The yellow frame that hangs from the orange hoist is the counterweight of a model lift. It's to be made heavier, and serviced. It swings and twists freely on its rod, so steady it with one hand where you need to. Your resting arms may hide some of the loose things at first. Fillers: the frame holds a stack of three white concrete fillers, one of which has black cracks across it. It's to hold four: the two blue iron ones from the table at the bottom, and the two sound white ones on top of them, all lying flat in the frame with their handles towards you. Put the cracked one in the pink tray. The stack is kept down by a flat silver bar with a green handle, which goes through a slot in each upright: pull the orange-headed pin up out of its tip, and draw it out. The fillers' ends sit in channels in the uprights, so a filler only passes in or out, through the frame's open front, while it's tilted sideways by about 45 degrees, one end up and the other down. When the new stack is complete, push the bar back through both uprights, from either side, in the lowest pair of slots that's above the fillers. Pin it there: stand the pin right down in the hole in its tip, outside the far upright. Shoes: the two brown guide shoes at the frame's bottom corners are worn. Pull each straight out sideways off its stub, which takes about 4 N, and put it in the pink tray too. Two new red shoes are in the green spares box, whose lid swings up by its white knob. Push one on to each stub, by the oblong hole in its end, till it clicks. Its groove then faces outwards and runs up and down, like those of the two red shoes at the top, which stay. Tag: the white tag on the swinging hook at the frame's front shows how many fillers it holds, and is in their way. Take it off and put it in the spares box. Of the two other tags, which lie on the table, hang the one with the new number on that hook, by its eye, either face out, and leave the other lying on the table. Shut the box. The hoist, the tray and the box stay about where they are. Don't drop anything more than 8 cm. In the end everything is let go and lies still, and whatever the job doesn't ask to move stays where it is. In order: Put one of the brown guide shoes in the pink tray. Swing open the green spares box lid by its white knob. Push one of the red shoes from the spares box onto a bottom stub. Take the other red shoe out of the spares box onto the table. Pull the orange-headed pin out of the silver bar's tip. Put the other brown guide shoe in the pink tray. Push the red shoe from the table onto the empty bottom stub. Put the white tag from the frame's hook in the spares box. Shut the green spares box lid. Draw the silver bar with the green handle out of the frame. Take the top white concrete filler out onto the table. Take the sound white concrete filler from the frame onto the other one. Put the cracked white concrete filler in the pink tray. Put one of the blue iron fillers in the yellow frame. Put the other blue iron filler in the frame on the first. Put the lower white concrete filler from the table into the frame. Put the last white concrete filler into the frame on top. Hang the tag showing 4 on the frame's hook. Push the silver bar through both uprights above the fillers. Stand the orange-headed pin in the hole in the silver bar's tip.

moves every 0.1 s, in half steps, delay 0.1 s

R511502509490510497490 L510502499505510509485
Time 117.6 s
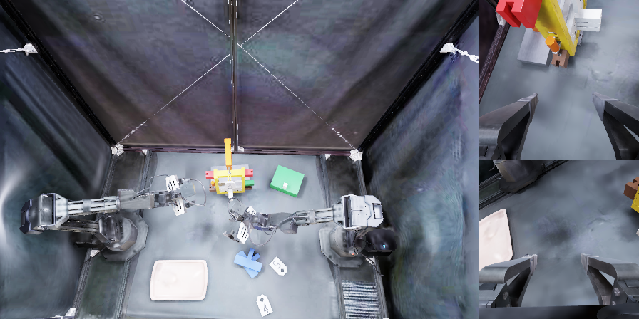C563 R486789317424565507465469412060 L453774350553574541531529409060

R520504520481520494490 L518506498512518521485
R537502538467536492494 L536506494520532534492
R548496551459546491500 L547502493525542543500
R555492558454554489500 L555502492528546549500
R557492558454556489500 L557504491526548549500
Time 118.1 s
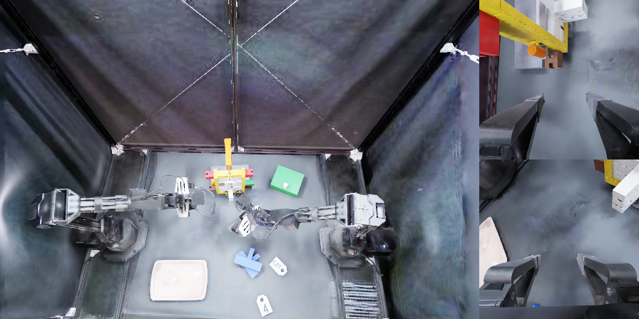C563 R493792323431572508444454431050 L458777348542581541501545411046

R559492556456556489500 L560504493526548549500
R559494556458558489500 L560502493526548549500
R560496553459560491500 L560502493524548552500
R558494554461560490500 L560502495524550552500
R556494554461560492500 L560500499524548550500
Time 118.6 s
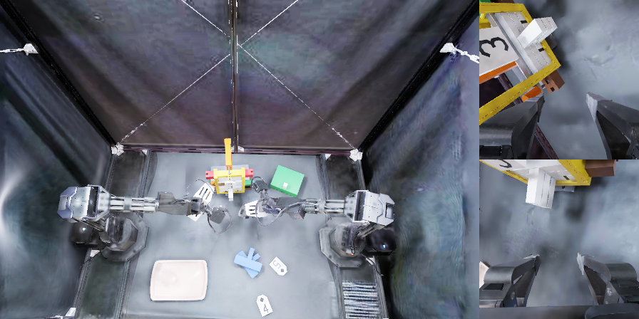C563 R507793336445583510416446489050 L471781346521587545442548434046

R556494552461560492500 L559500501524548552500
R554494550461562496500 L559502501522546552500
R552494548461564496500 L561500505520546552500
R548494549462564498500 L559500507520544554500
R544494549462562498500 L559498509518544554500
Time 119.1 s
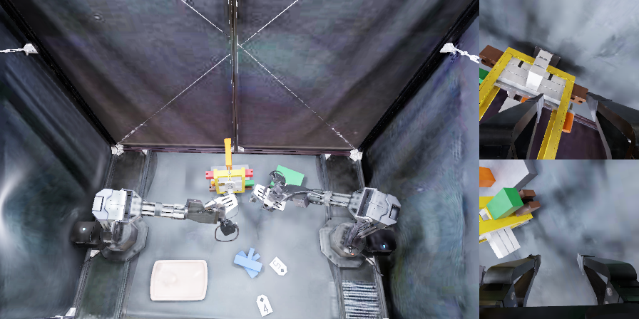C563 R518794346454589508421455541050 L482785347504584554409525467046

R536490550462562502500 L549494506515536543500
R528488553462564504500 L539492506512526533500
R515488557462564506500 L525486505508514515500
R503490560463564508500 L512482503504506504500
R487492562461562511500 L508478503
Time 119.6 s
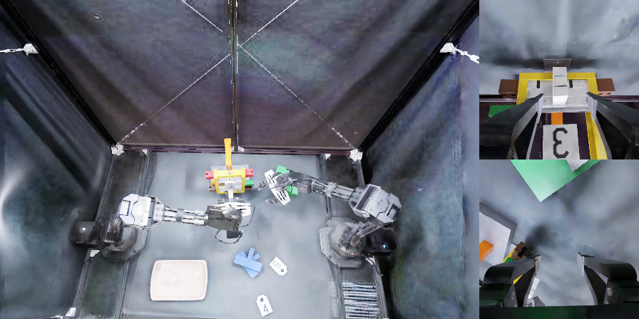C563 R526794356457590503454475585050 L490788347492579561400498490046

R475490563459560513500 L506478501
R466488554465548514500 L506478501
R463488545471536513500 L506478501
R473490527485520510500 L506478501
R485492514493508505500 L504478502
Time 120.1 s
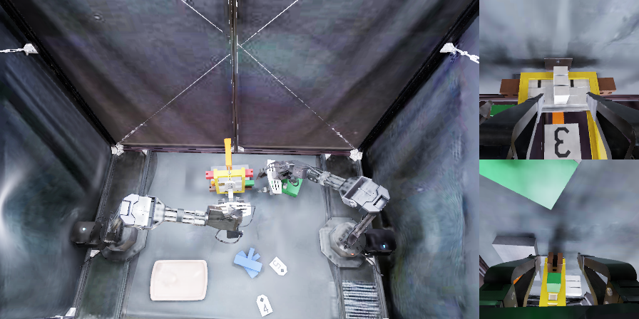C563 R521794366450587497490498600050 L490788348492579561400498491046

R495492509 L506478501
R497492508 L506480501
R497492508 L504478502
R499494508 L504478502
R499494508 L504478502
R497492510 L504478502
R499494508 L504478502
R499494508 L506480499
R499494508 L504482500
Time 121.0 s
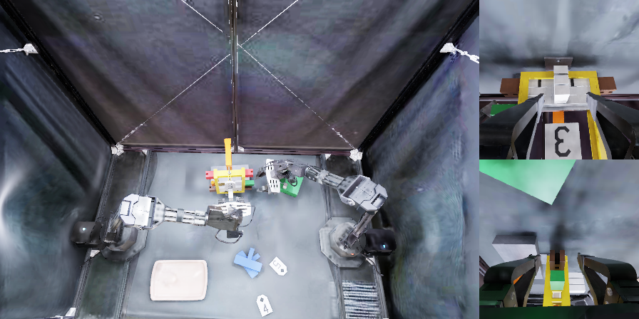C563 R520794367450586496492500600050 L491788348493578562400498491046

R499494508 L504484500
R499494508 L502486500
R499494508 L502486500
R499494506 L502486500
R499494506 L502486500
R499496506 L502488500
R499496506 L502486500
R499496506 L502488500
R499494506 L502488500
R499494506 L502486500
R498496504 L502486500
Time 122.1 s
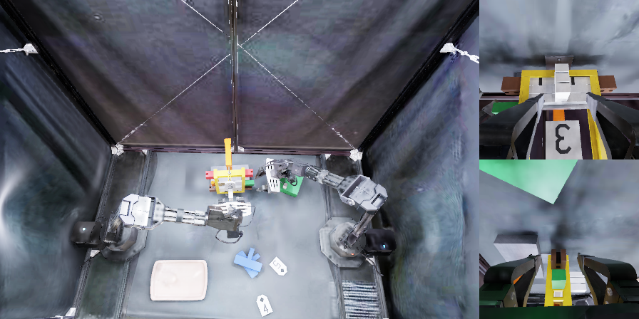C563 R520793367449586496492500600050 L491787348493578562400498491046

L504488500
L504488500
L502488500
L502488500
L502488500
L498490504500498498500
L495492509500496498500
L495506523502496496500
L494516533502496496500
L491518531
L488520532
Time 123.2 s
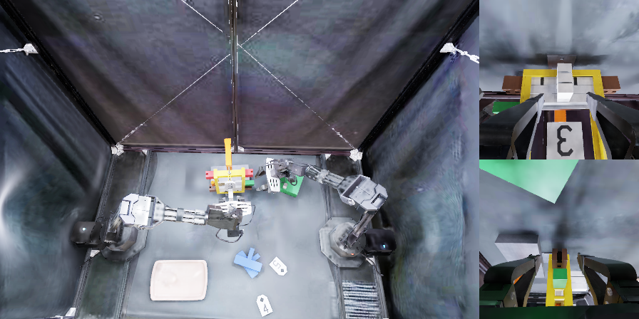C563 R520793368449586496492500600050 L491788349494578562400500491046

L489524527502496500500
L489526523
L487524524
L486524522
L488522521
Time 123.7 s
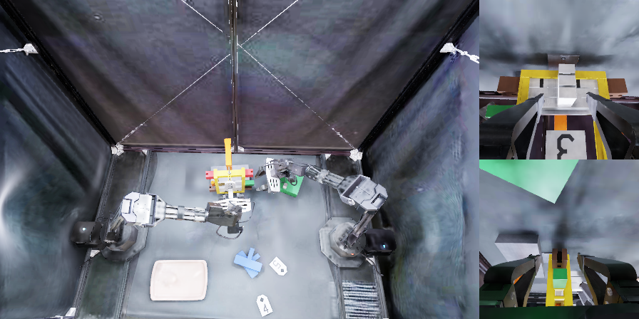C563 R520793368449586496492500600050 L491791353495578563400501491046

L493516513500498502500
L496508504500500502500
L498506500
L496506498
L496506500
L498506500
L498506500
L498506500
L498504500
L498504500
L498504500
hold
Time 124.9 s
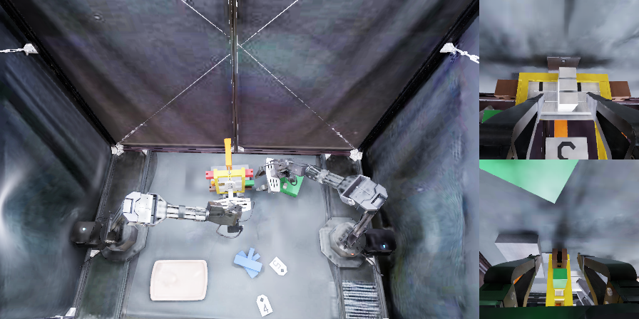C563 R520793368449586496492500600050 L491792354495578563400501491046

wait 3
L498502500500502500492
L498502500500502500492
L498500500500500500484
L498498500500500500484
L498498500500500500484
L498498500500500500484
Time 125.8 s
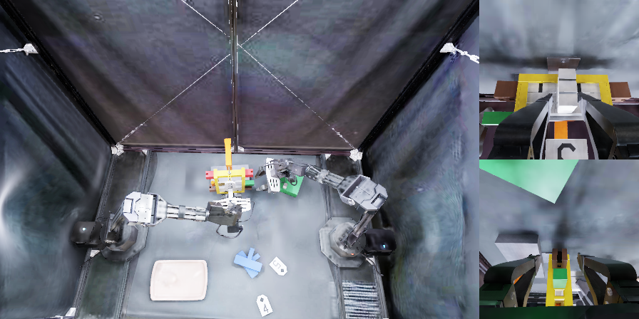C563 R520793368449586496492500600050 L491793354495578563400501491023

L498498500500500500487
L498498500500500500488
L498498500500500500492
L498498500500500500492
L498498500500500500492
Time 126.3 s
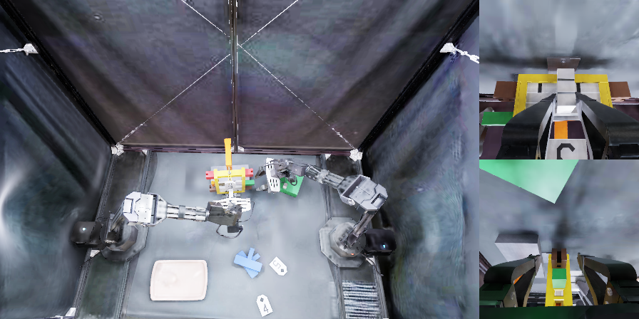C563 R520793368449586496492500600050 L491793354495578563400501491018

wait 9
R498500498502500500500
R496500496504498500500
R477510497504496500500
R463518494506496499500
R465518492
R467518492
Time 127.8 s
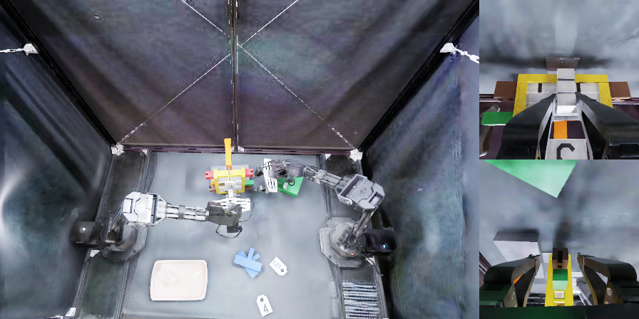C563 R517795368449586498492497600050 L491793354495578563400500491018

R469518495502496500500
R471516497
R481512496
R483508496
R483508496
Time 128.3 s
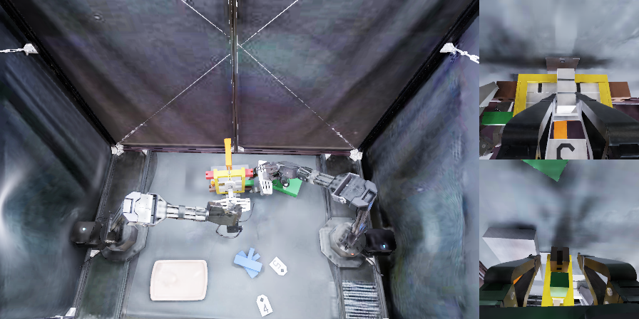C563 R512798367450586498490496599050 L491793354495578563400500491018

R481510494500500500500
R481510494
R492506497498502500500
R500502502
hold
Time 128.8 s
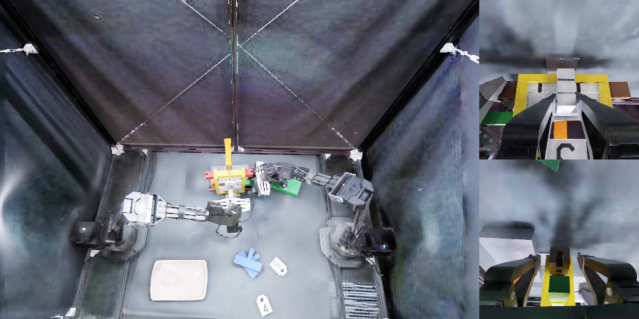C563 R510799367450586498491497600050 L491793354495578563400500491018

hold
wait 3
R500502502500500500492
R500502502500500500492
R500500500500500500484
R500500500500500500484
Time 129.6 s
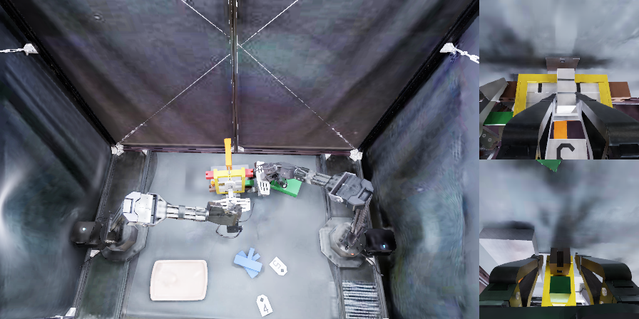C563 R510800367450586498491497600040 L491793354495578563400500491018

R500500500500500500484
R500500500500500500484
R500500500500500500484
R500500500500500500484
R500500500500500500492
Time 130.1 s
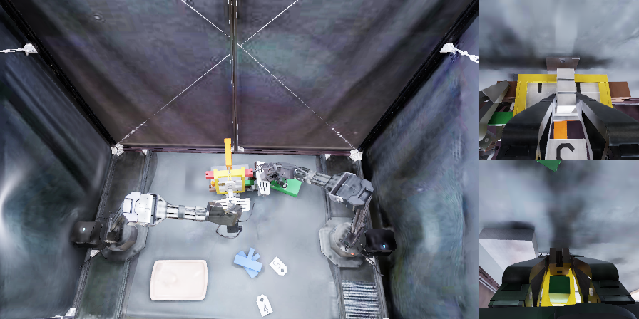C563 R510800367450586498491498600025 L491793354495578563400500491018

R500500500500500500492
R500500500500500500492
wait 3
R512500501
R524500501
R534500502
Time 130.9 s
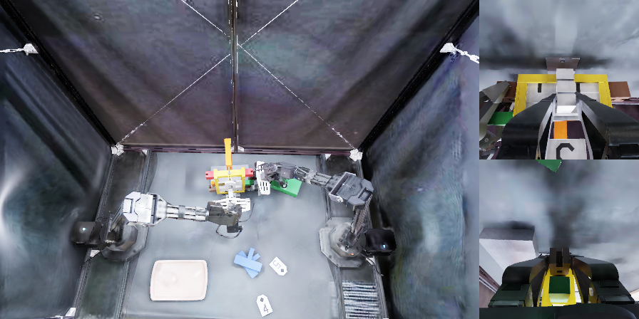C563 R510800367449586498491498600025 L491793354495578563400500491018

R541500503
R532500502
R529498503
R522494499
R520492496
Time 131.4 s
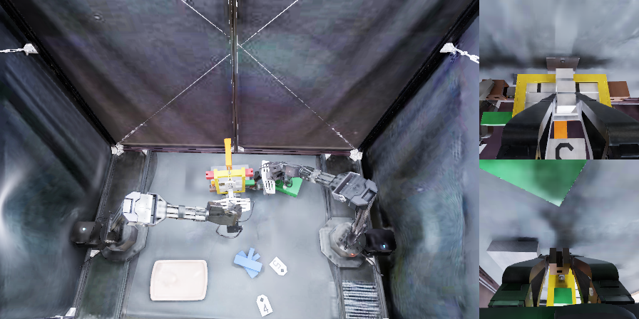C563 R516801368450586498492498600025 L491792354495578563400501491018

R520490498
R520490498
R520490498
R516490498
R510492497
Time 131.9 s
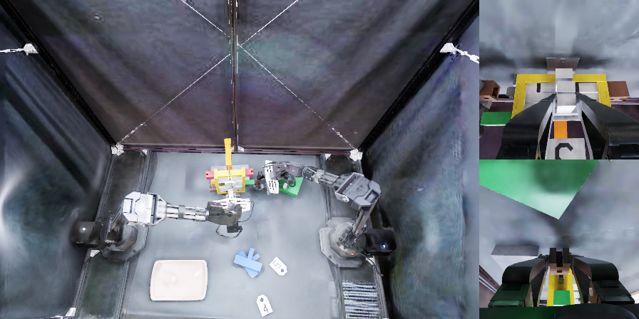C563 R520800369450586498492498600025 L491792354495578563400501491018

R506492495
R502492496
R502492496
R502494496
R502494496
R504494496
R504494498
R502496498
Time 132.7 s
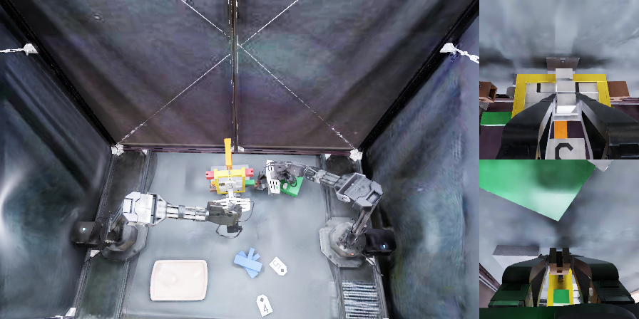C563 R521800369450586498492498600025 L491792354495578563400501491018

hold
hold
hold
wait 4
R506474497
R511452495
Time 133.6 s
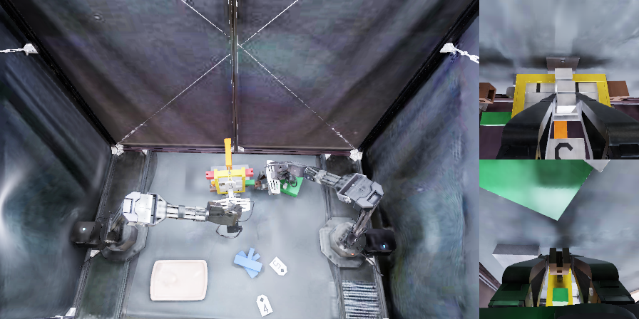C563 R521799368449586498491497600025 L491792354495578563400501491018

R514426464500498514490
R513412438501498524490
R507406417504498534490
R498406408505498540490
R486410399505496544490
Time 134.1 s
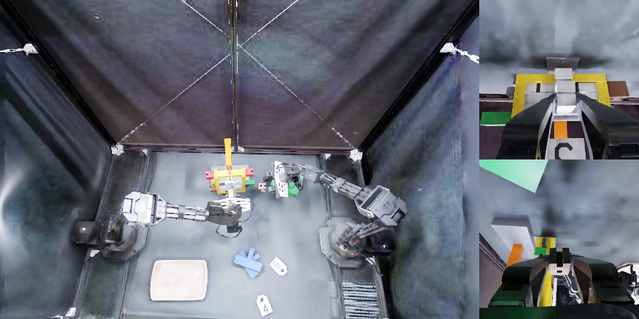C563 R524778356434575499491493599025 L491792354495578563400501491018

R480412396503496544490
R476414394503494544490
R474416394505494544490
R474420394505492542490
R472422393505490540490
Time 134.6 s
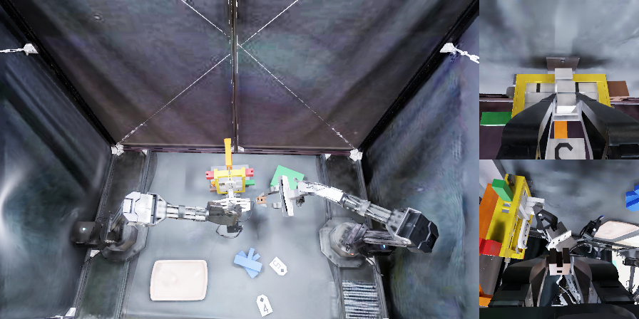C563 R519757333412547499490483598025 L491792354495578563400501491018

R466428393510490531490
R461434390513490525490
R447452387522492514490
R433464391527494505490
R412490399530502495490
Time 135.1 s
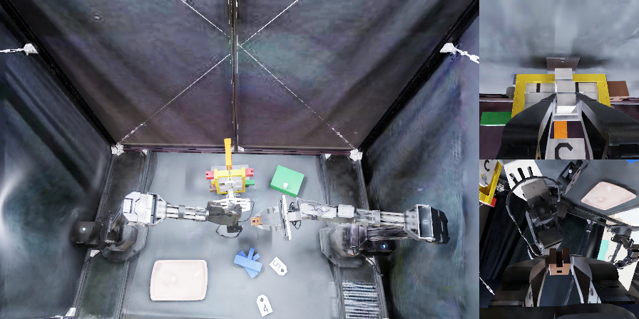C563 R511742308405530497487466593025 L491792354495578563400501491018

R399516407531510486490
R392542420524516479490
R391564428517522474490
R394580440503524470490
R399590441494524464490
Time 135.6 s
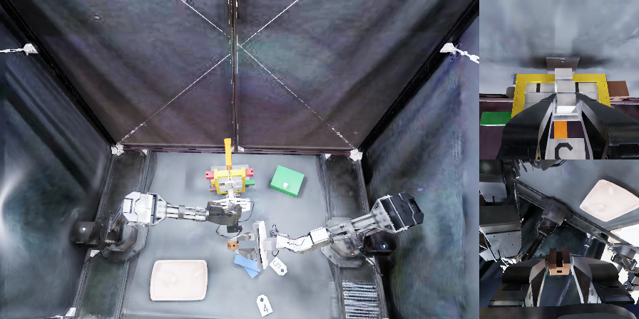C563 R492749293410541512491454589025 L491792354495578563400501491018

R401596447484524464490
R406602448478524462490
R411608448471520461490
R414610449467518461490
R418612455462518464490
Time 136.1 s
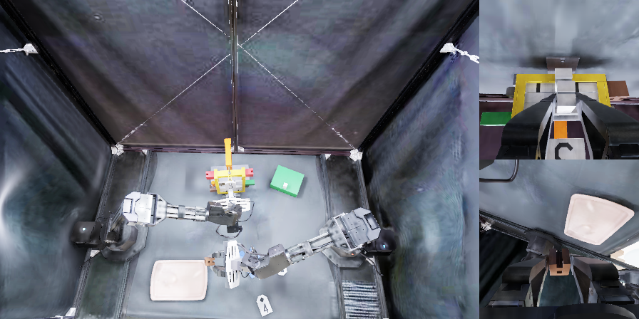C563 R470773280430570517495471596025 L491792354495578563400501491018

R419614465460518466490
R430614470460514470490
R437614473461512474490
R460604482476508485490
R479592490489504495490
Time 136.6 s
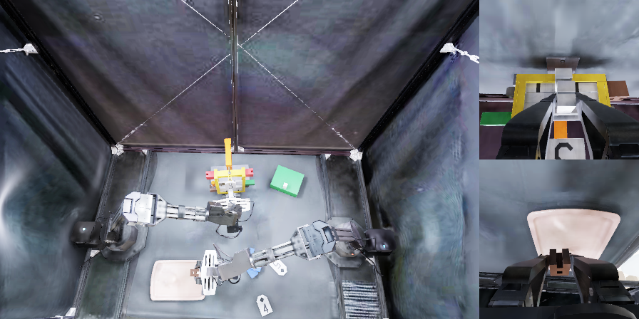C563 R457798275450586503502498600025 L491792354495578563400501491018

R491566493
R495550493
R500532496
R502518496
R502510498500500498514
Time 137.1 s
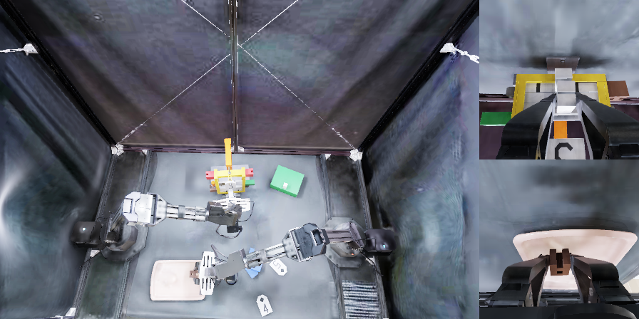C563 R456807275449586502502499600025 L491792354495578563400501491018

R502510496500500498511
R502510498500500498507
R500508498
R500508498
R500508498
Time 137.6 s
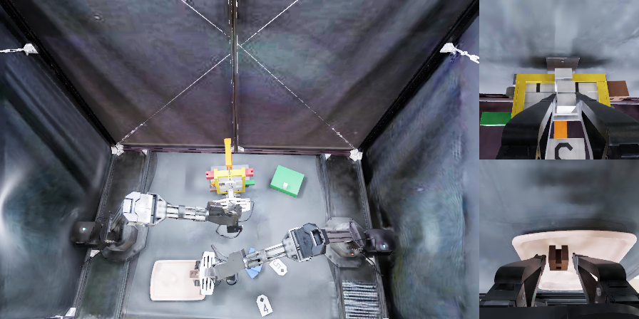C563 R456807275449586502502499600036 L491792354495578563400500491018

R500508498
R500506498
R500506498
R500504498
R500504498
R500504498
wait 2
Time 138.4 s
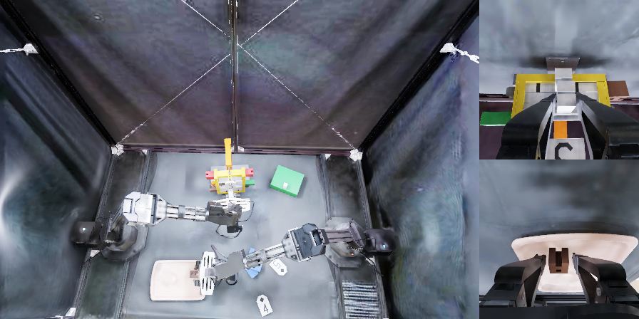C563 R456808275449586502502499600036 L491792354495578563400500491018

R498498498
R498498496
hold
hold
R498496496
R498498498
hold
hold
R498496498
R498496498
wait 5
R502478498
R500454498
R502432498504498504510
R500412496507494507510
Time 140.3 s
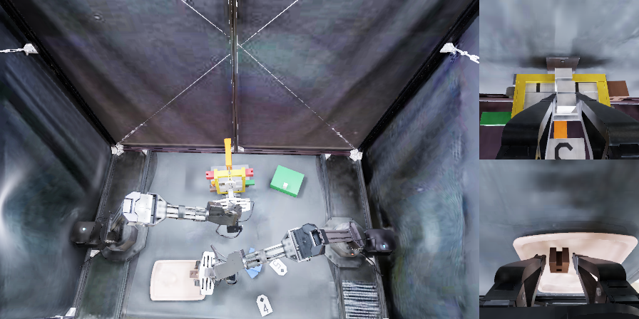C563 R457807275451587503502498600038 L491792354495578563400500491018

R501416494526476515506
R507434493544462519500
R515450488555452522500
R517462488559448521500
R519466490561446519500
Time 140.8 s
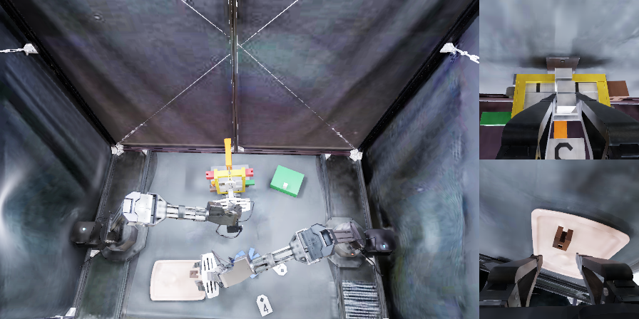C563 R458796274441580513481471594045 L491792354495578563400500491018

R519468494560444517500
R521472494558442515500
R523474491556440514500
R525478491554436512500
R529480489551434508500
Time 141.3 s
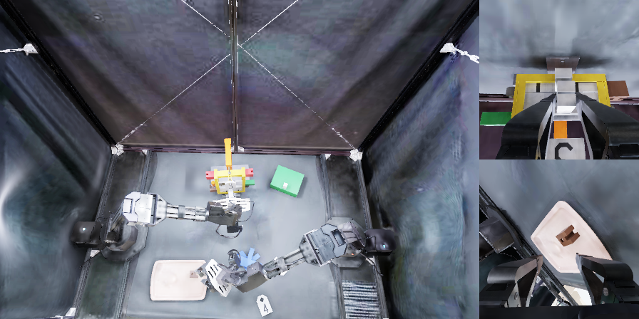C563 R461793272426566516452433557045 L491792354495578563400500491018

R533484488547430507500
R535486490543430505500
R540488493536426502500
R544490499532426500500
R550492498527426503500
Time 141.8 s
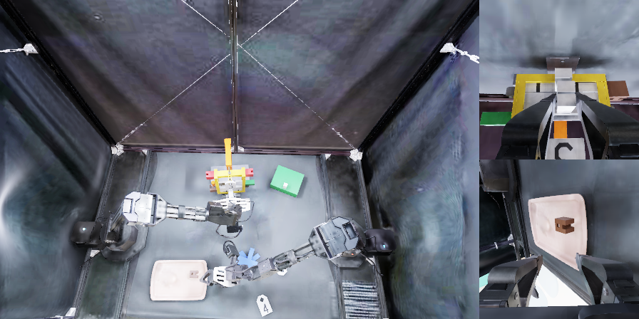C563 R468791268421561493438421501045 L491792354495578563400500491018

R556494496523424505500
R564496497523424509500
R568496498519426512500
R571498504519428512500
R575500507525428511500
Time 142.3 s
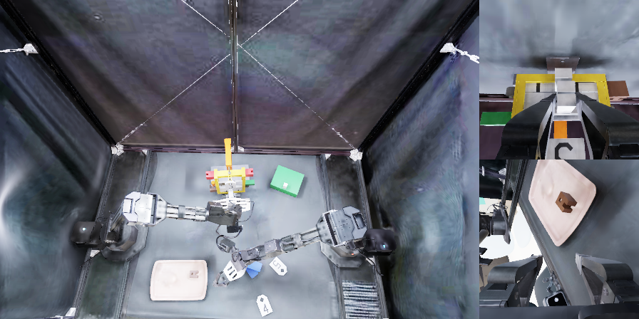C563 R481791266434562457461423449045 L491792354495578563400500491018

R578502517533430510500
R579504523537430510500
R580506533543432507500
R581506543547434505500
R581504557551438502500
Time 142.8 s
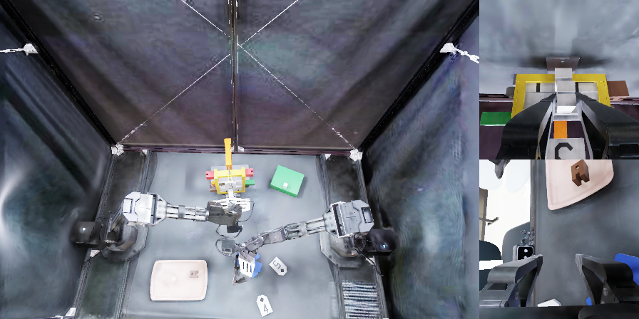C563 R495792270454571446498439421045 L491792354495578563400500491018

R582504569552440500500
R584504587558444493500
R584506601559446489500
R581504613560452483500
R580506622560458481500
